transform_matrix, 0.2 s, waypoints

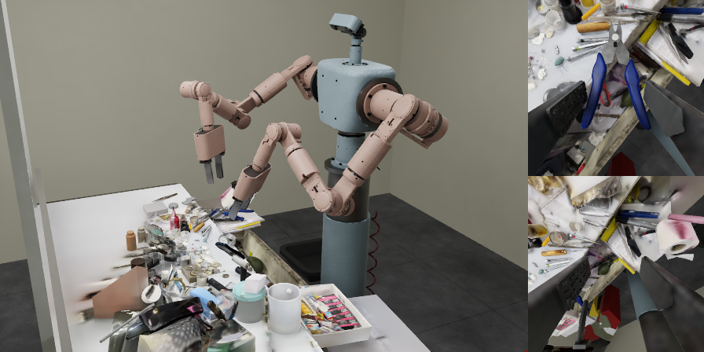R 468 -162 211, -8 7 -99, -71 -71 1, 62. L 443 39 155, 29 -29 -91, -72 -70 0, 69. Camera 943 1678 908, -32 -88 -34, -94 34 0
right matrix: 0.701 -0.709 -0.081 0.468 -0.706 -0.705 0.066 -0.162 -0.104 0.011 -0.995 0.211; gripper: 0.062
left matrix: 0.634 -0.718 0.287 0.443 -0.655 -0.696 -0.293 0.039 0.410 -0.002 -0.912 0.155; gripper: 0.069

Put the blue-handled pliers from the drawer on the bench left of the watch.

right matrix: 0.695 -0.714 -0.081 0.469 -0.711 -0.700 0.068 -0.192 -0.105 0.011 -0.994 0.213; gripper: 0.060
left matrix: 0.633 -0.719 0.287 0.459 -0.658 -0.694 -0.291 0.095 0.408 -0.005 -0.913 0.152; gripper: 0.028
